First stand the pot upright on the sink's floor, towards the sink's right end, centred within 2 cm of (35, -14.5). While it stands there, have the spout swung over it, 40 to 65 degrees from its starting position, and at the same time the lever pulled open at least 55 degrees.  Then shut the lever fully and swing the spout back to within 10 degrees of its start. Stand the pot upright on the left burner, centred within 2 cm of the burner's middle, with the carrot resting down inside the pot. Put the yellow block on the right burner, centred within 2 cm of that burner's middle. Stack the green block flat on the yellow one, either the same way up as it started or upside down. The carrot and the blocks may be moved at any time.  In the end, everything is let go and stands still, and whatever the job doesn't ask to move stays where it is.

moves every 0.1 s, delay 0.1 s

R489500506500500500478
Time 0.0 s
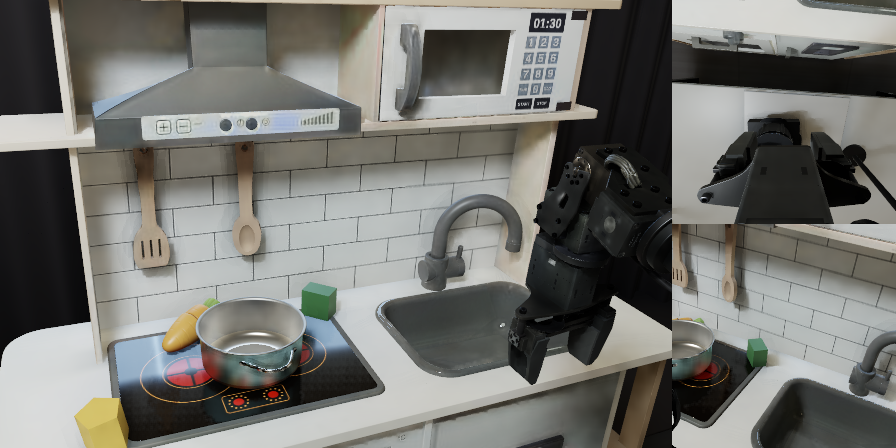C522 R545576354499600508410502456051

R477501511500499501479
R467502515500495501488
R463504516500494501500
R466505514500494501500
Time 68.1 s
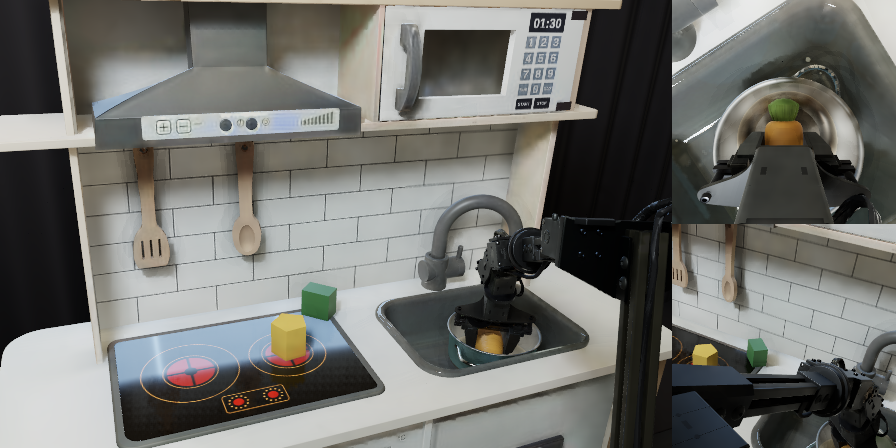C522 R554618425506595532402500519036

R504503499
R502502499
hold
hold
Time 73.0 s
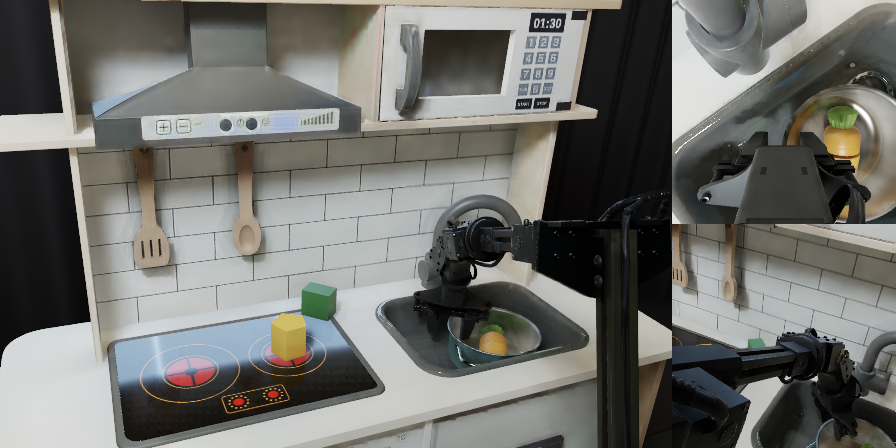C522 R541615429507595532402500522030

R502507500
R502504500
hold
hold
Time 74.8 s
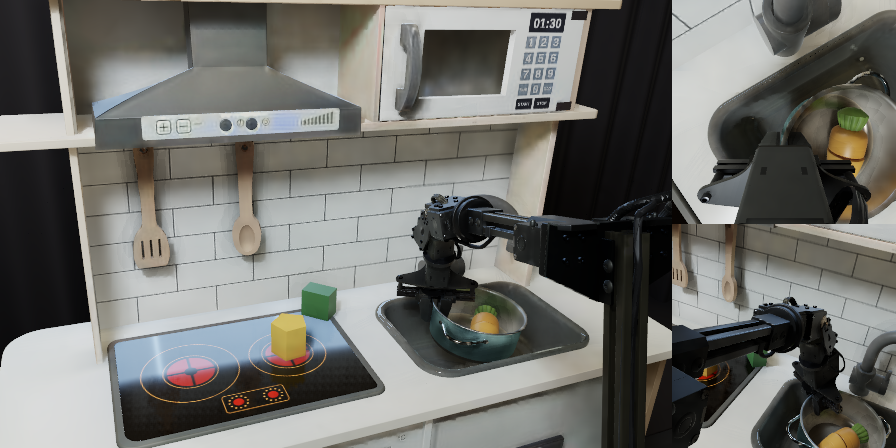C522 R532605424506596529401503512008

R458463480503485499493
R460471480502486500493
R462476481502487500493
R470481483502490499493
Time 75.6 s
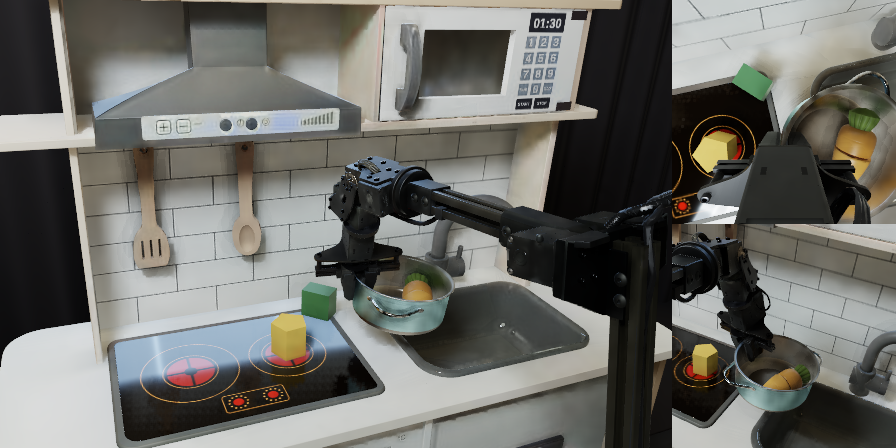C522 R504591410498595531402504480008

R467486482502490499493
R469487483502490499493
R468490482501490499493
R467493482501490498493
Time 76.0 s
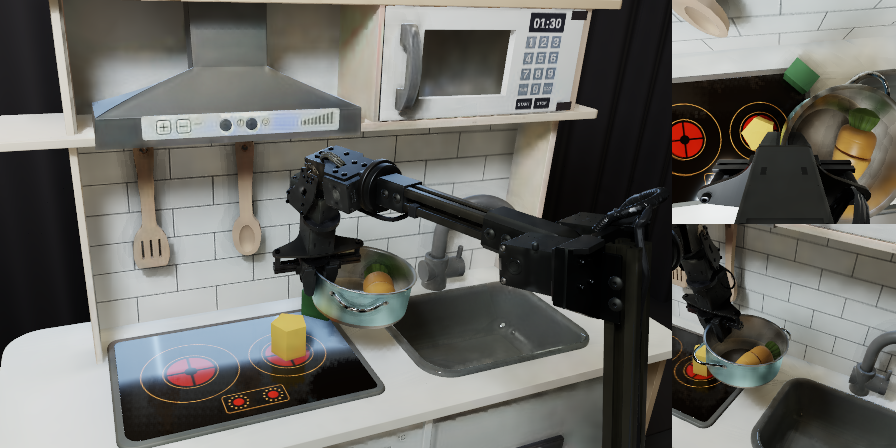C522 R494587405495595532404504471008

R469493483501490498493
R468495482501490498493
R467496482501490498493
R469496483501491498493
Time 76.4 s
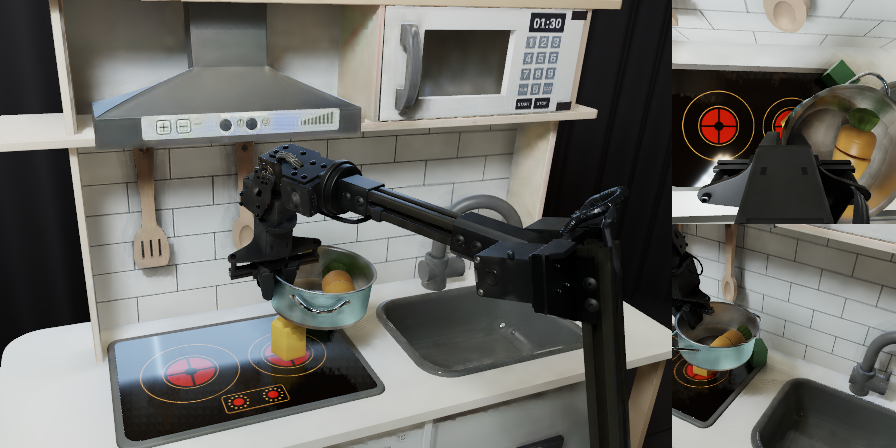C522 R482586400492595532409506460008

R468496482501490499493
R467496481501490499493
R470497482501491498493
R469501481501490498493
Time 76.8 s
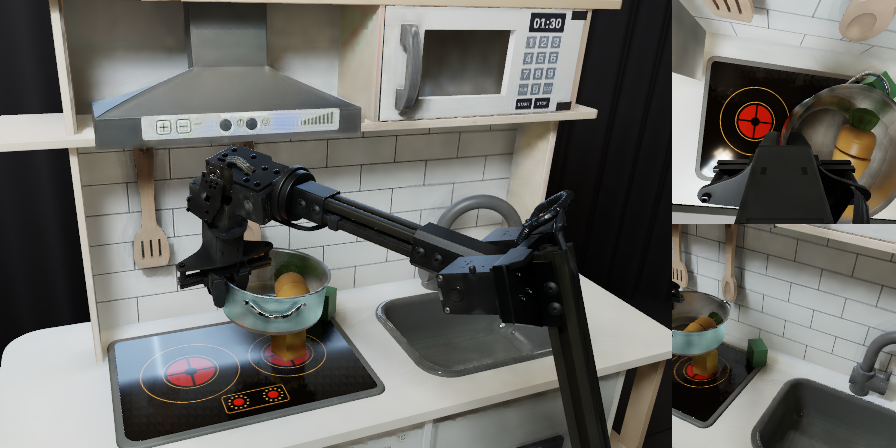C522 R470585394489595531413506450008

R467503481501489498493
R472503484501490498493
R473512485501491498493
R476517487501492498493
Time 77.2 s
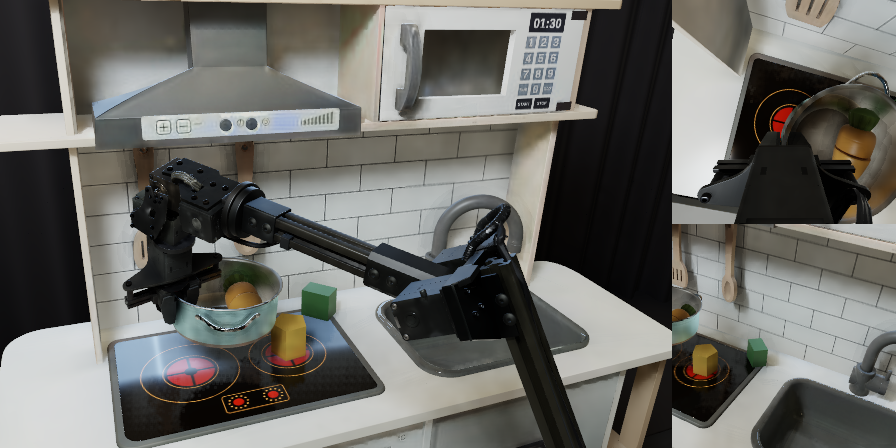C522 R459587388487595530420508440008

R480517490501492499493
R486515493502494500493
R491512494502496501493
R495511495501497500493
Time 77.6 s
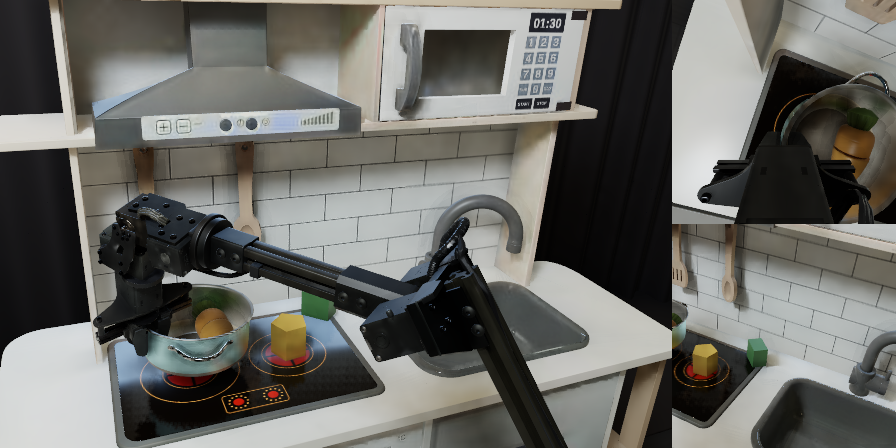C522 R452595385486595529425509434008

R496509496501497500493
R496506497502497500493
R497502497
R498501497
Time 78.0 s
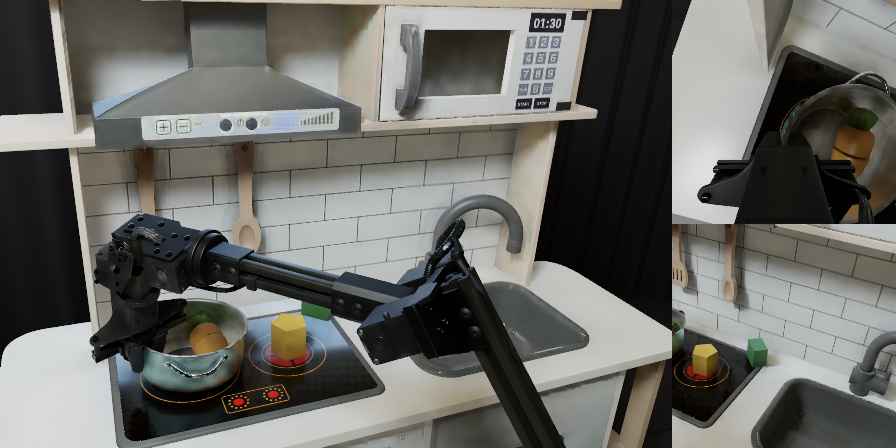C522 R451599385486595529427510433008

R498503498
R498503498
R498504498
R499503498
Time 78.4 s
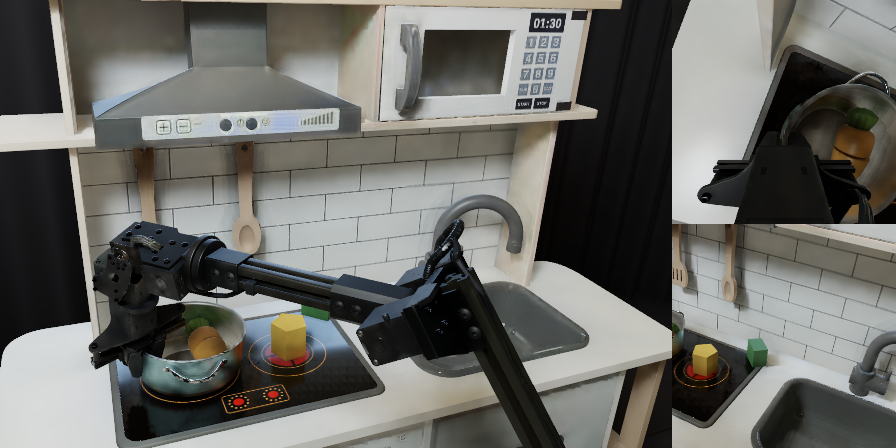C522 R451600385486594530427511432008

R499501498
R498501498
R498501498
R499501499
R499502499
R498501498
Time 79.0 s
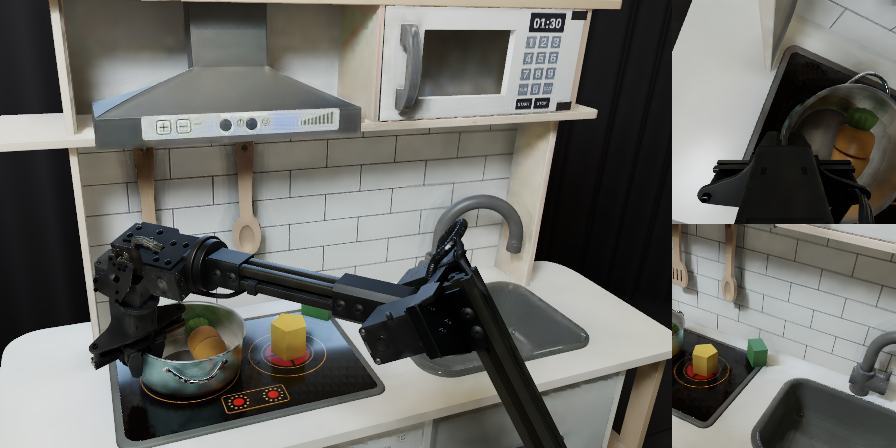C522 R451600385485594530428511432008

hold
hold
R500500500500500500540
R500501500500500500540
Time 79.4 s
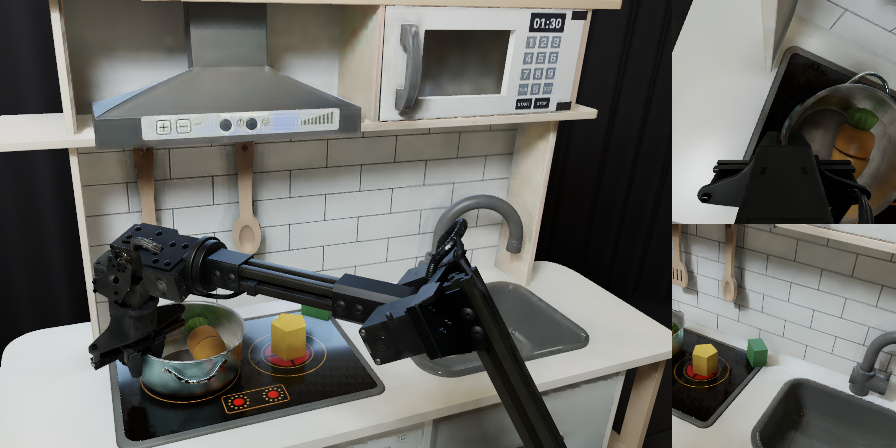C522 R451601385485594531428511432016

R500500499499500500535
R500498499500500500515
R500498500
hold
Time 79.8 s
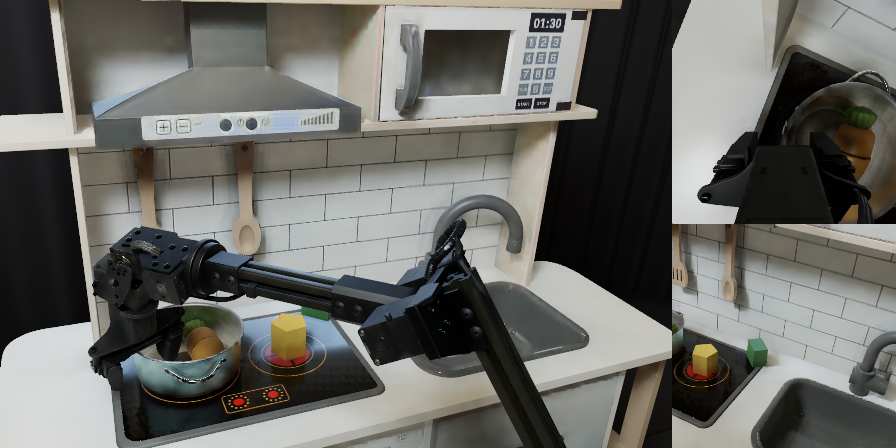C522 R451601384485594531428511432050

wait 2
R501485501500502500500
R502470502500503500500
R508460508501509502500
R514460512502514502500
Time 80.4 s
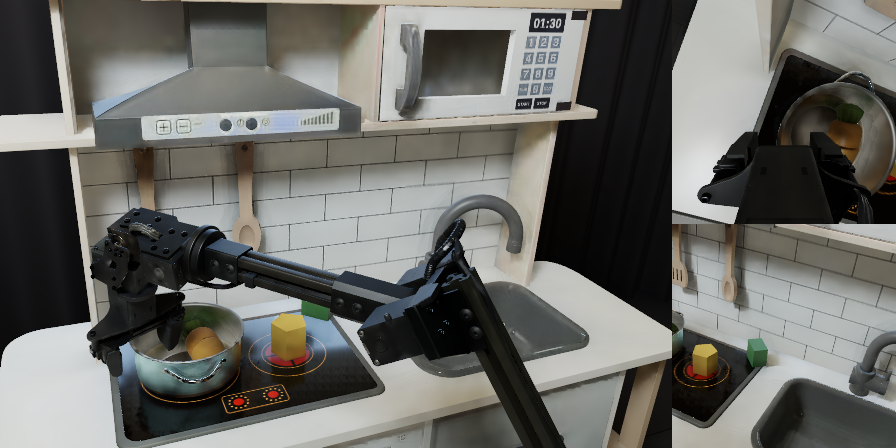C522 R451595384487594531425511434050

R518471516502514502500
R519479519503513502500
R526490525502516502500
R533495531502519502500
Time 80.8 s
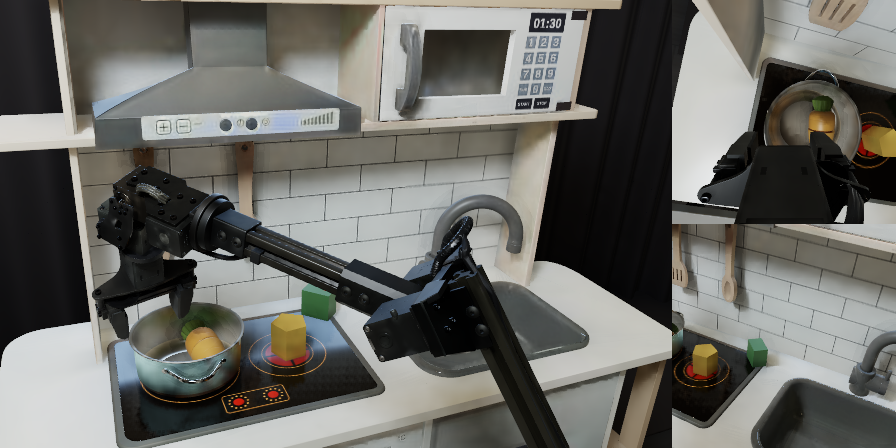C522 R455586387489593534416510447050

R526495524502513501500
R525497524503513502500
R529498527503517503500
R525497523503513502500
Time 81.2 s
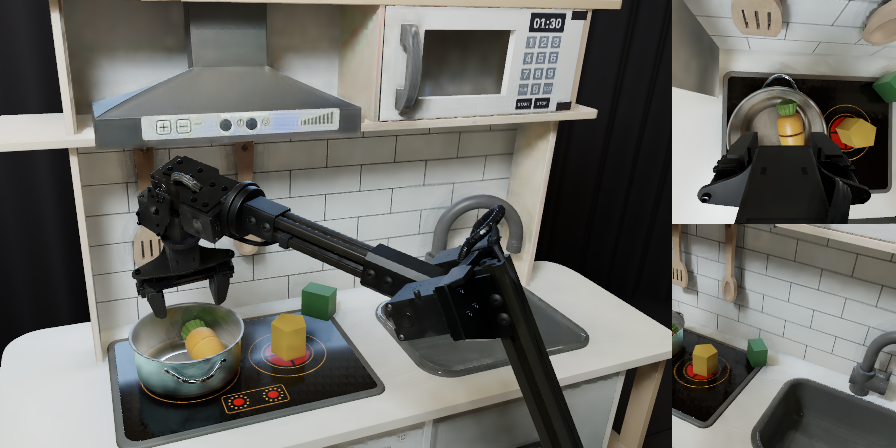C522 R465587395495593537406509467050

R528497525503514502500
R531499527503517503500
R525499522503513502500
R527500524503514502500
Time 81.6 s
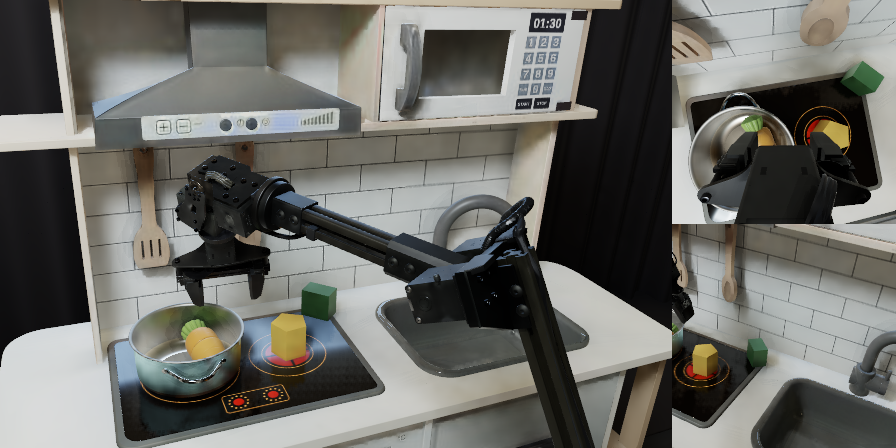C522 R474587403500592540402507484050

R530502525503517503500
R525501521503513502500
R527503522503513501500
R529507524503516502500
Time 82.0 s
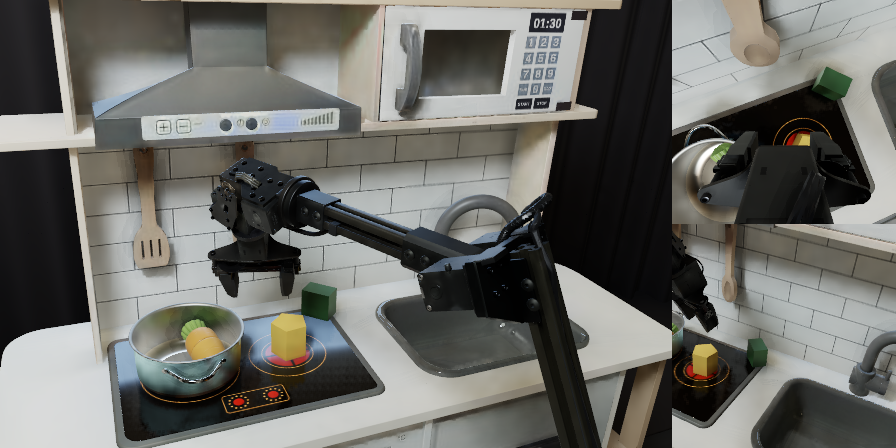C522 R481589409505591542400505501050

R525505521502513502500
R526506522502513501500
R525508523503515502500
R525509522503514501500
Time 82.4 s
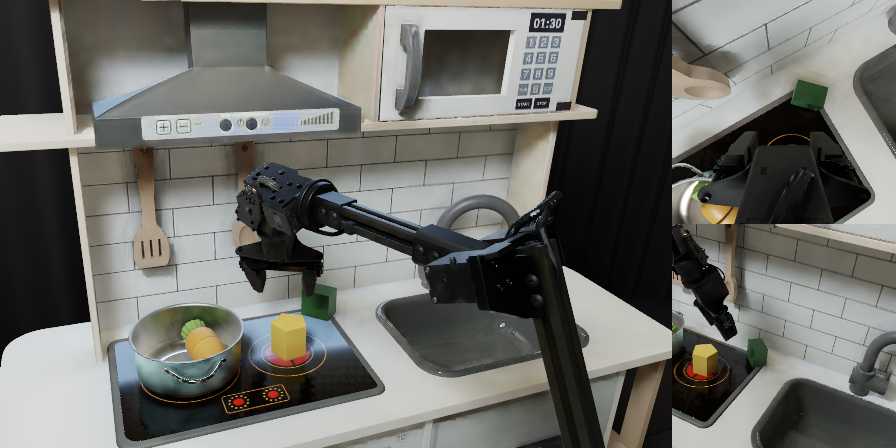C522 R487591415509590543401502517050

R522505521502511500500
R518501519501509500500
R516499516500508500500
R515498515501507500500
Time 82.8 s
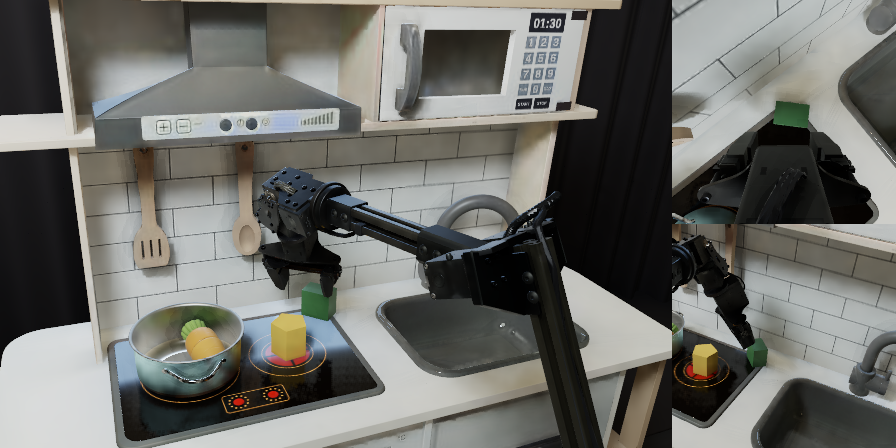C522 R493593421514589543404500529050

R514499512500506500500
R512499510500506500500
R511500508500505500500
R510502508500504499500
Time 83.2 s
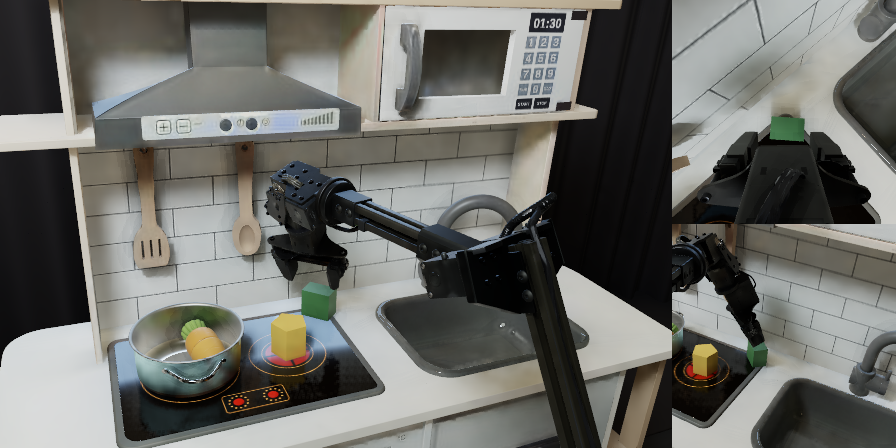C522 R495593424515589543406499534050

R510504509500504499500
R511504510500505499500
R510502508500504499500
R508501506500503499500
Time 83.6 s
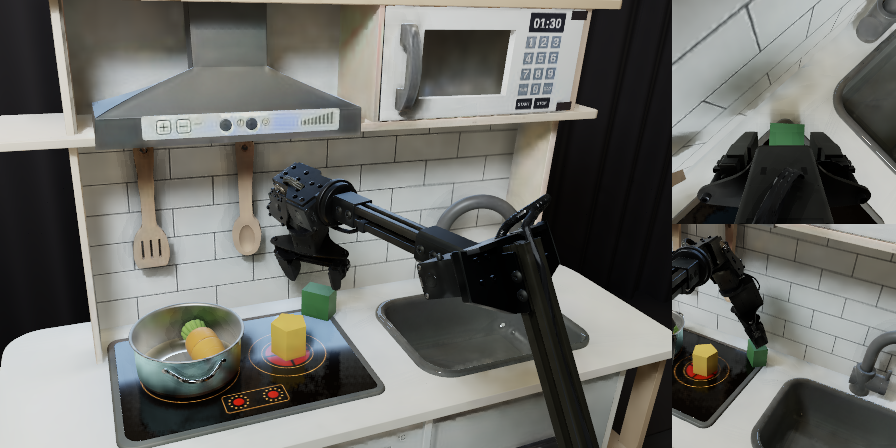C522 R495594425515589543407499536050

R509500504
R509500504
R509500504
R508500504
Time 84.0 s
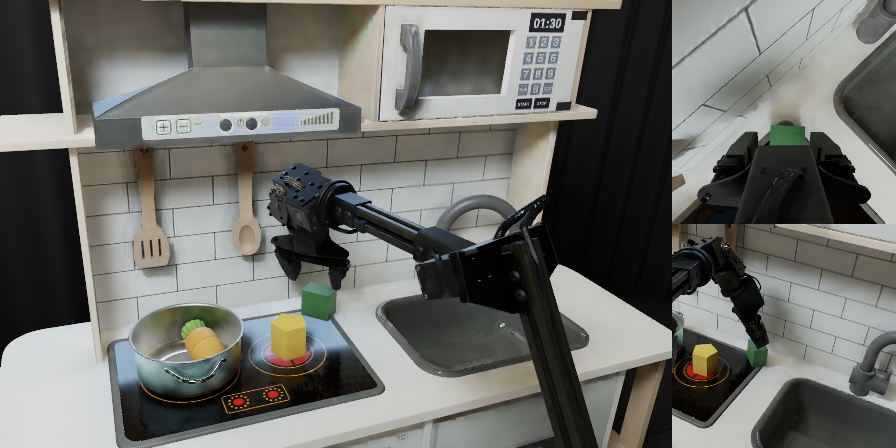C522 R496594426516589543407499536050

R506500503
R503500502
hold
hold
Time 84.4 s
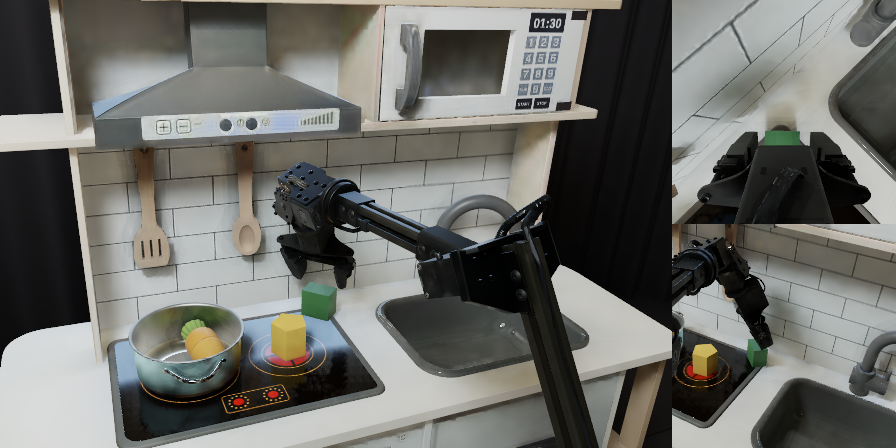C522 R497594426517589543407500538050

hold
R497507499
R495514498
R494513497
R493513497
R493511498
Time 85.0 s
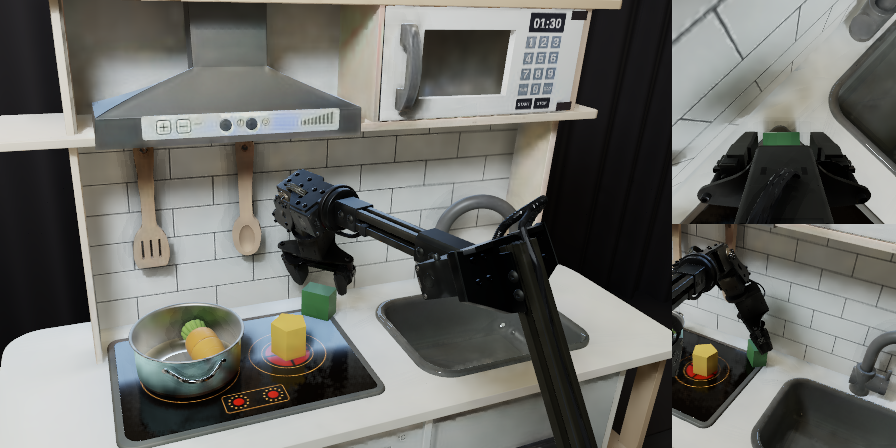C522 R498597427518589542409500540050

R493511498
R494507498
R495507498
R496508499
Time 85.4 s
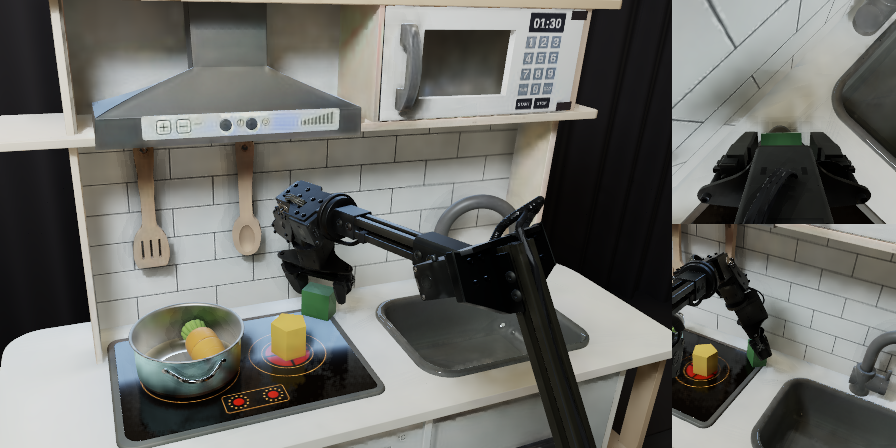C522 R498600427519589542409500541050

R495509498
R495508499
R495506499
R495503499
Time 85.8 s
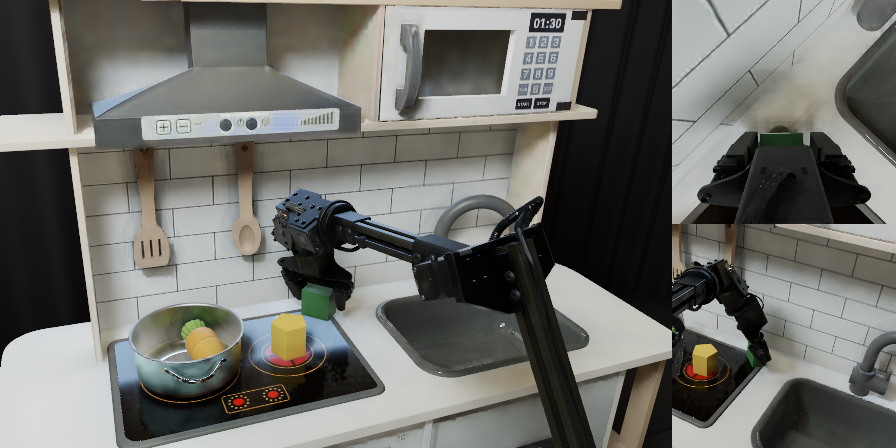C522 R498602427519589542409500541050

R495502499
R495502498
R495501499
R495502498
R496501498
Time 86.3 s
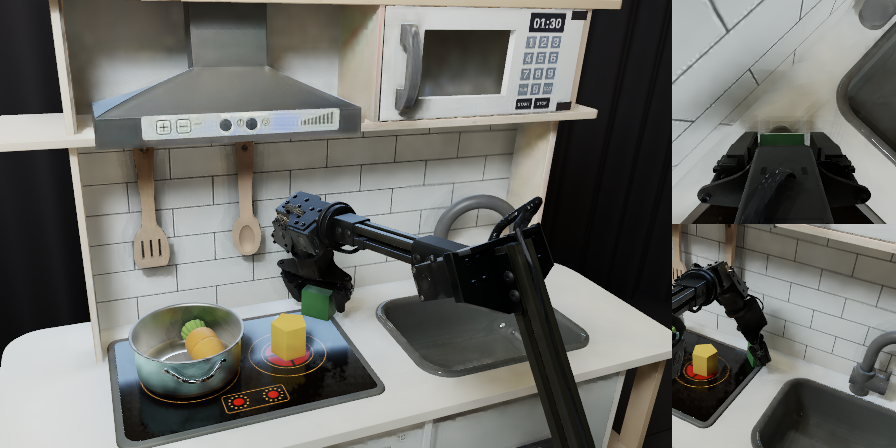C522 R497603427518589542409500541050

R497500499
R497499499
R498500499
R498500499
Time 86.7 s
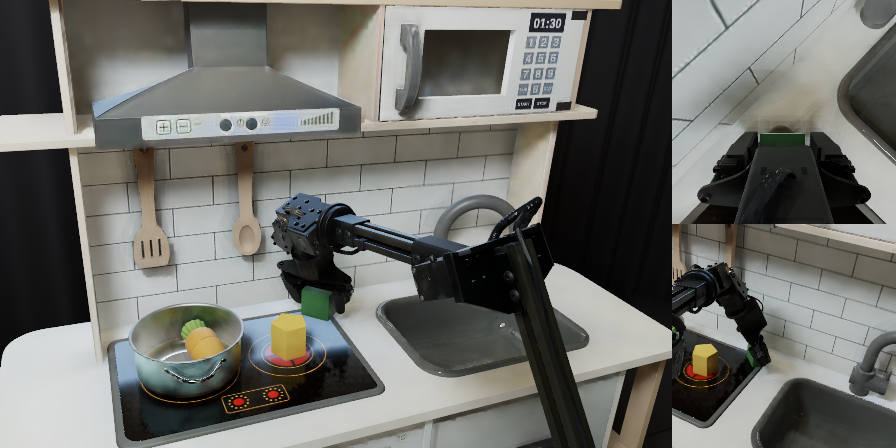C522 R497603427518589542408499540050

hold
hold
hold
hold
R500499500500500500460
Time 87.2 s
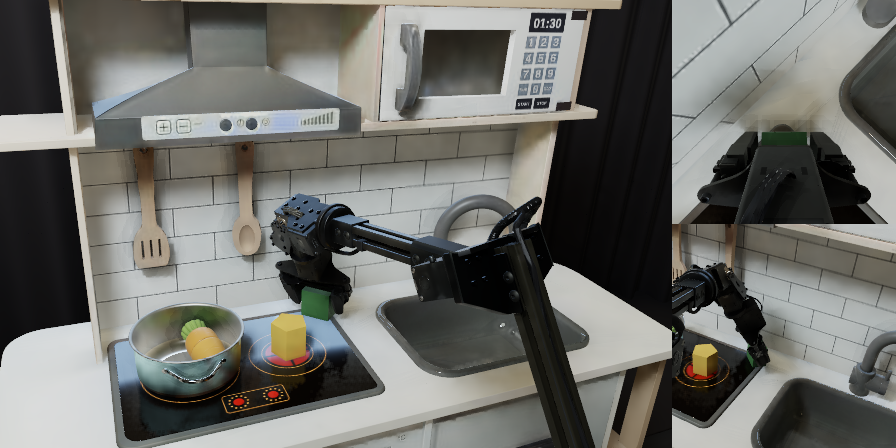C522 R497603427518589543408499540050

R500499500500500500460
R500500500500500500462
R500500500500500501462
R500500500500500500462
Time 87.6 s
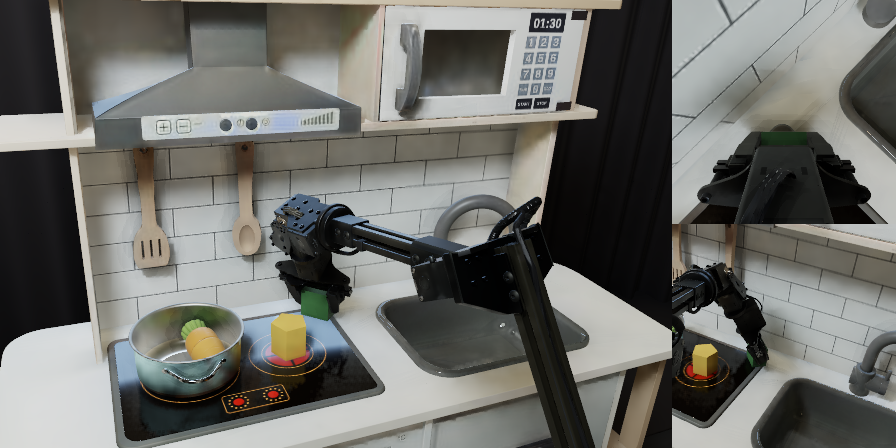C522 R497603427518589543408499540039

R499487498
R498474496500498500490
R495472485499491500490
R492469477501485501490
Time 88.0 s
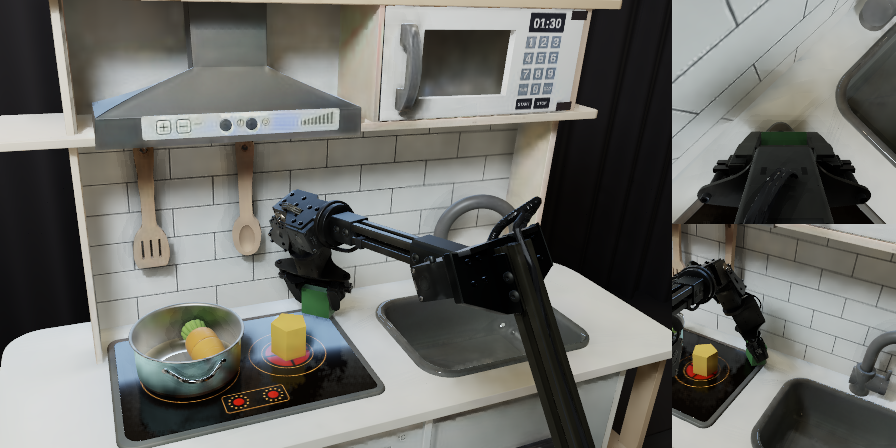C522 R497600426518589542407501537039

R489470470501482502490
R487473468500481502490
R487479469501481502490
R489485472501483502490
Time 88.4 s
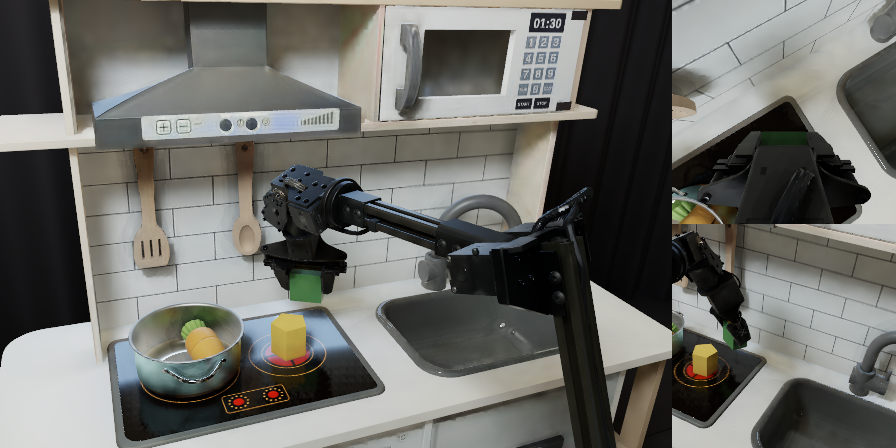C522 R492590414506589546401501510039

R492490478500488502490
R494494484501491502490
R495499486501492501490
R496503489500494501490
